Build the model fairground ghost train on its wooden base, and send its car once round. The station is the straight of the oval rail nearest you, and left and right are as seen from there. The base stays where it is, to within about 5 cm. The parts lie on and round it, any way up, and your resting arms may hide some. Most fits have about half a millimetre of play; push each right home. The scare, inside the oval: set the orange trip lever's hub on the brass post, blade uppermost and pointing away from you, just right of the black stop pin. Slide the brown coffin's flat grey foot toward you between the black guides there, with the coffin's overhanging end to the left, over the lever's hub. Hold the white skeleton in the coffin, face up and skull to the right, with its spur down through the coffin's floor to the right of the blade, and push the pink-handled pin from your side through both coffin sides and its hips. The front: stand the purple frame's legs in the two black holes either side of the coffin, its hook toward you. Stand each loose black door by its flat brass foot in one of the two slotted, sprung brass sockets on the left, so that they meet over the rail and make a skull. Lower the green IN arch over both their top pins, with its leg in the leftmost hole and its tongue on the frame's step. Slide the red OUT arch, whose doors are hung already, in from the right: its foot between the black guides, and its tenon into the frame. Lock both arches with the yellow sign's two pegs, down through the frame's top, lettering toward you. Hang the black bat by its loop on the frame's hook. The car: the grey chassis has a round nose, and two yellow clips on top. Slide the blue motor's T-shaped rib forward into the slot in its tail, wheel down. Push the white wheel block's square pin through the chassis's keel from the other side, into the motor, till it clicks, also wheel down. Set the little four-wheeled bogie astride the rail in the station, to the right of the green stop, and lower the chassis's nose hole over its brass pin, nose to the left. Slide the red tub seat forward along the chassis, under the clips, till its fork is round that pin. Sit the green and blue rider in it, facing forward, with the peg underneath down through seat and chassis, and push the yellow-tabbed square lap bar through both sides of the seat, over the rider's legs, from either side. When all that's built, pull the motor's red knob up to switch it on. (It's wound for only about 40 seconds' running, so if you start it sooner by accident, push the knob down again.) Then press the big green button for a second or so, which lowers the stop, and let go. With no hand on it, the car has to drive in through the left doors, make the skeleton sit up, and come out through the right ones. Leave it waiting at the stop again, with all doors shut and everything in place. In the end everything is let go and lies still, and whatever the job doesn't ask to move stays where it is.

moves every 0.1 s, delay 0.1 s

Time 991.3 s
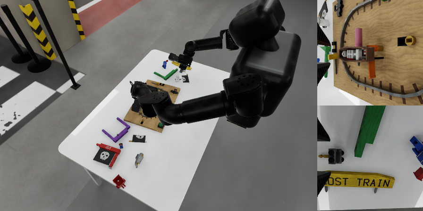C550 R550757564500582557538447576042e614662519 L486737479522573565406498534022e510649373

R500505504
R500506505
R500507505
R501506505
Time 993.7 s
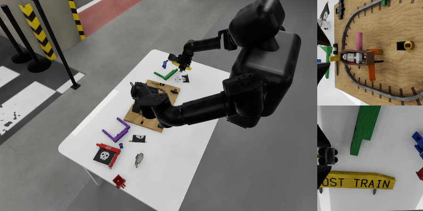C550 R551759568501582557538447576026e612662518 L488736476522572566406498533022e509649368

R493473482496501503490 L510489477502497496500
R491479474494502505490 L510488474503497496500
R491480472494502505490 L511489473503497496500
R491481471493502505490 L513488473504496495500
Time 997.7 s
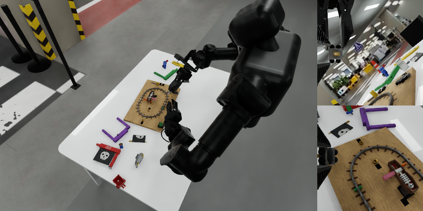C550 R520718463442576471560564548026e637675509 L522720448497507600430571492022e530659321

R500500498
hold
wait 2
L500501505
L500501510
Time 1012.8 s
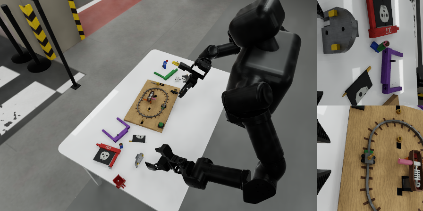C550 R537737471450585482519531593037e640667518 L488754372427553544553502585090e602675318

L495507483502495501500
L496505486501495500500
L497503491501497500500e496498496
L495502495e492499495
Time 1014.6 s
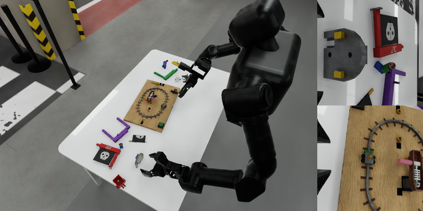C550 R537737471451585482519531593037e640667518 L480761367423550539546500589090e596680322

L495504503
L495505503
L493504503
L494504503
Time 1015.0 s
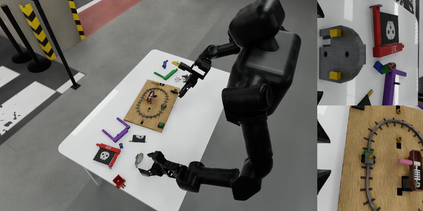C550 R537737471451585482519531593037e640667518 L477763368423550539546500589090e593682324

L495503502
L496504503
L495504503e491501499
L495503503e492501499
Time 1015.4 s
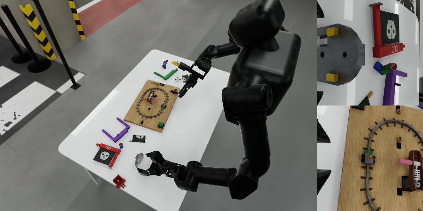C550 R537737471451585482519531593037e640667518 L475765369423551540546500589090e591683325

L497501501
hold
L500500500501499500460
L500500500501499500460
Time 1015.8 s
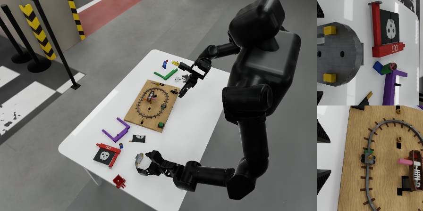C550 R537737471451585482519531593037e640667518 L475765370423550540546500589086e589683325

L500500499500500500460
L500500499500500500460
L500500500500500500460
L500500500500500500460
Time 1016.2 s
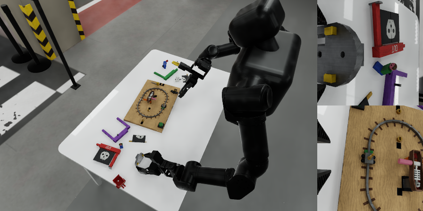C550 R537737471451585482519531593037e640667518 L475765370423550540546500589076e589683325

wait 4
R499501508501501500500
R498501516502503500500
R496502529503505501500
R495502536503507501500
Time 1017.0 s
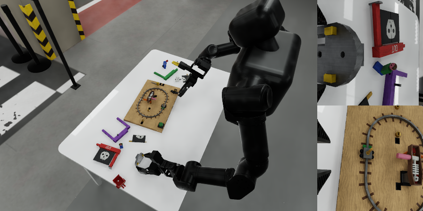C550 R536737475450585485521529593037e640666518 L475765370423550540546500589076e589683325

R497502526502505500500
R497502525503505501500
R496502531504507501500
R496503538505509501500
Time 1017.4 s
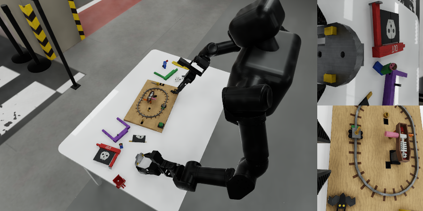C550 R534738489448585494530525592037e642664520 L475765370423550540546500589076e589683325

R495503537504509501500
R496504538505509501500
R496503539505509501500
R496503537505510501500
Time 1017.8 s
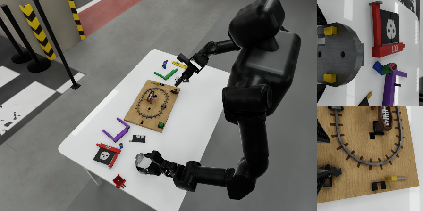C550 R532739501446584505539520590037e643663520 L475765370423550540546500589076e589683325

R496503539505510501500e500505496
R496503536505510501500
R496503536505510501500
R495503536505510501500
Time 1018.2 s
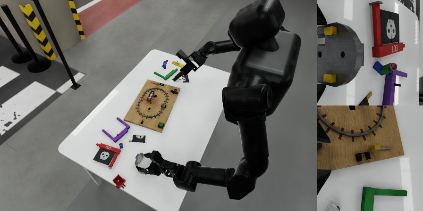C550 R530740517447583519551514585037e643665519 L475765370423550540546500589076e589683325

R495503537505510501500
R494502537505510501500
R495502538505510501500
R495502537505510502500
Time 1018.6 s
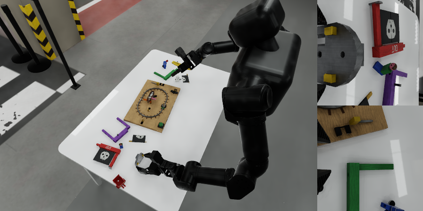C550 R528742531449580532562508578037e641666518 L475765370423550540546500589076e589683325

R495502537505509502500
R495502537505509501500
R494501537505509501500
R494502537504509501500
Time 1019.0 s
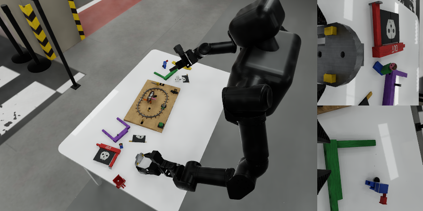C550 R526743547453576544571504570037e637668517 L475765370423550540546500589076e589683325

R495503537504509501500
R496502536504508501500
R497501520502505501500
R497501518502504501500e492504495
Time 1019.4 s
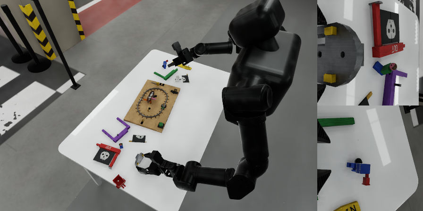C550 R524744560457573553579501562037e631669516 L475765370423550540546500589076e589683325

R496502519502503501500
R498502520501504501500
R498501517501503500500
R497500512501502500500
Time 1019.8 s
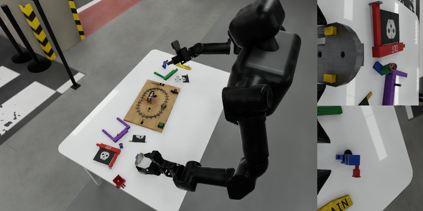C550 R523744568459571557582500558037e628670515 L475765370423550540546500589076e589683325

R497502508
R497505505
R497505505500501500500
R497504506
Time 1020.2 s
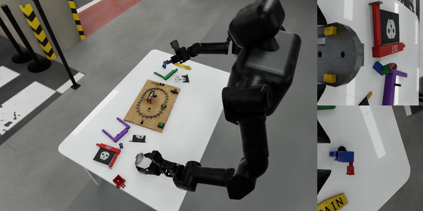C550 R522745571460571558582500557037e625670515 L475765370423550540546500589076e589683325

R496504505
R497504506
R498502503
hold
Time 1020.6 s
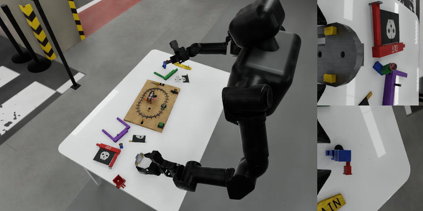C550 R521747573461571558583500556037e623670514 L475765370423550540546500589076e589683325

hold
hold
R497504503
R494508506
R494510508501500501500
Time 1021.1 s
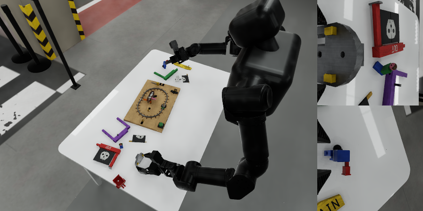C550 R520749575460571558583500556037e621670514 L475765370423550540546500589076e589683325

R495510508
R498507504
R498505504
R496505505
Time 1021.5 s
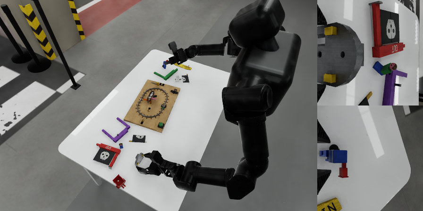C550 R518751577460570559583500556037e617670512 L475765370423550540546500589076e589683325

R497506505
R497505505
R498504504
R498504504
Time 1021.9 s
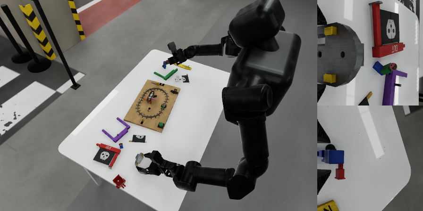C550 R517753579460570559583500556037e614670512 L475765370423550540546500589076e589683325

R497505504
R498504504
R499502502
hold
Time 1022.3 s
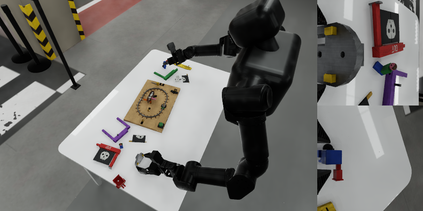C550 R516755580460570559583500556037e612670511 L475765370423550540546500589076e589683325

R499500500500500500463
R500500499500500500463
R500500499500500500472
R500499500500500500481
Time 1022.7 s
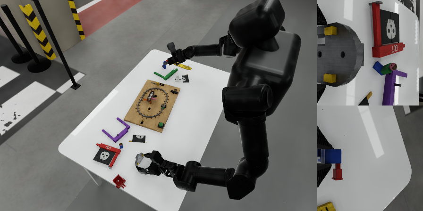C550 R516755580460570559583500556021e611669511 L475765370423550540546500589076e589683325

R500499501500501500480
R501500500500501500480
hold
hold
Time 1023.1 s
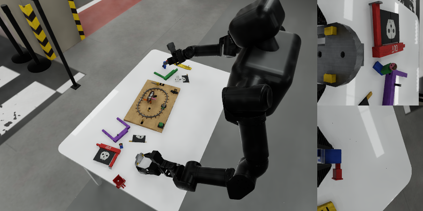C550 R516755580460570559583500556021e611669511 L475765370423550540546500589076e590683324

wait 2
R500493500 L500494500
R500487500 L500487500
R501479493498501501490 L501477505502500499490
R502476485496502501490 L502471511504501498490
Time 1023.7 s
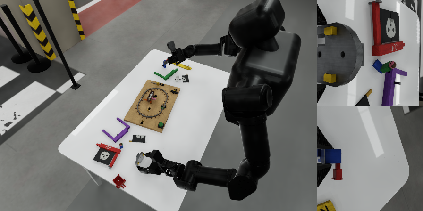C550 R517750579461571559584501554021e614670512 L476762370424552540546498589076e591681323

R502481474492504503490 L507474521507503496490
R502487467490507504490 L510479527510504495490
R504493468490506503490 L510484526510504495490
R503492468489507504490 L510484525511504494490
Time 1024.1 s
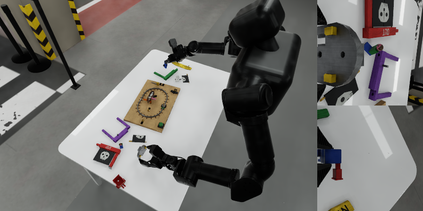C550 R518745569463576554587509548021e620671513 L480755379430552549549486586076e593679320

R504491467488508505490 L511484527512504492490
R501493473491506504490 L508486521509504494490
R502494472490507504490 L508486522510504494490
R503492468487509505490 L510485526512504492490
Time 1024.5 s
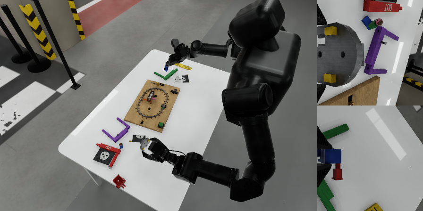C550 R520742557464581546591520536021e624674510 L485750389438551560551468580076e593678319

R502494475491506503490 L506487520509503495490
R503493476490506503490e504512485 L505486520510504495490
R503492469487509505490e506514482 L509485525513505492490
R501494477491506504490 L505488518508503495490
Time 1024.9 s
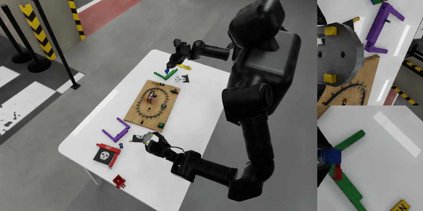C550 R521739546465586536593529521021e627678505 L489746398448547571551450570076e592679319

R503495477490506503490 L505487519509503495490
R504492471486510505490 L510485526513505492490
R503491463484511506490 L511484530515506491490
R504491464485510505490 L512485530515506490490
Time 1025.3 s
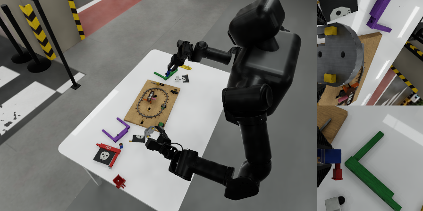C550 R523736532463590523593538501021e630683498 L494740409458538583548432555076e589680321

R504491465485510506490 L512485530515506490490
R504491464484511506490 L512484530516506490490
R504492464484511505490e510507484 L513484531516506490490e492510516
R503490464485511505490e512505488 L513485531515505489490e493511517
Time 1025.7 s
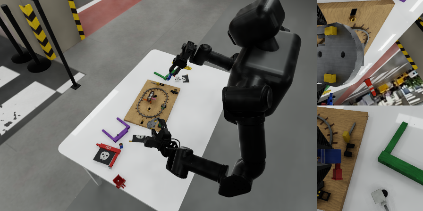C550 R525732518459591508588542477021e633688489 L499735421471524593541415534076e584683325

R505491464485510505490 L513483532515505489490
R504491461484510506490 L513483532516506490490
R503495477491506503490 L508489520510504494490
R502494477491506503490e512499501 L508490520509503494490
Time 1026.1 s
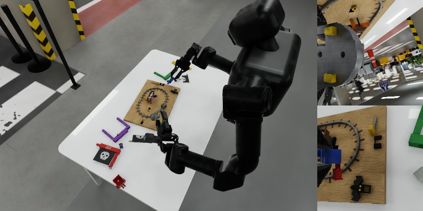C550 R526729506454589497582541459021e636690483 L504730431479510597531406516076e581687330

R503492471488509504490e515499499 L511486526513504492490
R503495475492505503490 L509488522510504494490
R503494473491505504490 L508489522509503494490
R503492469488508504490e512502489 L511485527512504492490
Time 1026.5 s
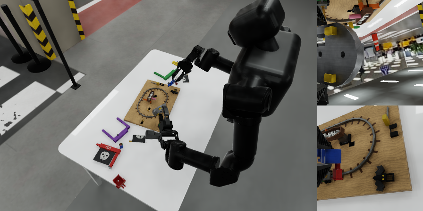C550 R528726496449586490574538444021e640690480 L507726440484497599522402501076e579689336

R503494473490506503490e512499499 L512487525510504493490
R503493474492505503490 L509488522509503494490
R503491468489507504490 L510485524510503494490e490503512
R503493468490506504490e511501489 L511486524509504494490e489502509
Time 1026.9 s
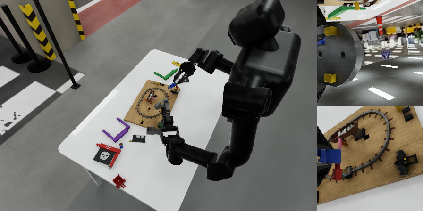C550 R529723485444581482566531431021e644691476 L512721450488484598512402486076e576691341

R503494474492505503490e512498498 L508491516506503496490
R503494477494504502490 L505493512505502498490
R502494476494503502490 L505493511504501498490
R501495481495503502490e507498500 L504494509503501498490
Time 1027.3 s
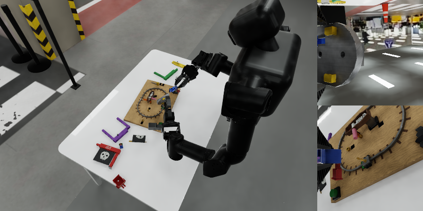C550 R531721475440577478560526424021e648691473 L515719455491479597507402479076e574692344

R501497487496502502490e507497509 L503495506503501498490e494499499
R499498490 L501495504e492498496
R497498492 L501497502
R495498492499500500490 L500497501
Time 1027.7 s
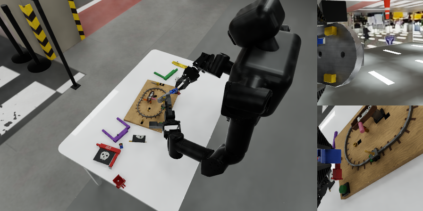C550 R531721471438575477558523422021e649690473 L516718456491477597505403477076e572692344

R494497492e495500508 L499497501
R495498492e496499510 L499497501
R495498494500500501490 L499497501
R496498495 L499498501e495498496
